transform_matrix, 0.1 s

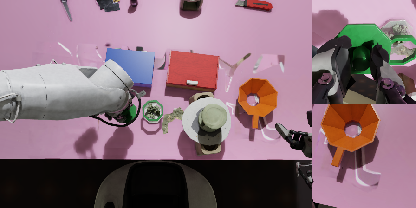R 324 -386 184, 76 16 -63, 19 -98 -1, 119. L 351 105 122, -3 -3 -100, 75 -67 -1, 18. Camera 229 3 925, 17 0 -98, 2 -100 0
right matrix: 0.624 0.195 0.757 0.324 0.114 -0.981 0.158 -0.386 0.773 -0.013 -0.634 0.184; gripper: 0.119
left matrix: 0.665 0.747 -0.031 0.351 0.746 -0.665 -0.025 0.105 -0.039 -0.006 -0.999 0.122; gripper: 0.018

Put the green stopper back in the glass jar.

right matrix: 0.625 0.195 0.756 0.324 0.114 -0.981 0.159 -0.386 0.772 -0.013 -0.635 0.183; gripper: 0.120
left matrix: 0.665 0.746 -0.028 0.355 0.746 -0.666 -0.024 0.080 -0.037 -0.005 -0.999 0.119; gripper: 0.006
